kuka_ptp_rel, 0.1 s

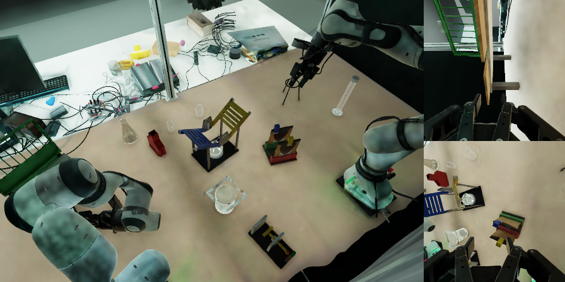R joints -19 -28 22 -134 36 103 -7, 406 -372 377, -1 42 -91, -5 -91 -42, 61. L joints 20 40 -31 -151 117 71 -87, 435 682 91, 51 86 -2, -1 -2 -100, 40. Camera -189 381 1154, 52 -29 -80, -49 -87 0

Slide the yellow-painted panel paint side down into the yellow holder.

R: GRIP(61.7)
L: PTP_REL {A1 0.22, A2 -0.33, A3 0.70, A4 0.16, A5 0.90, A6 0.58, A7 0.41}
L: GRIP(39.9)
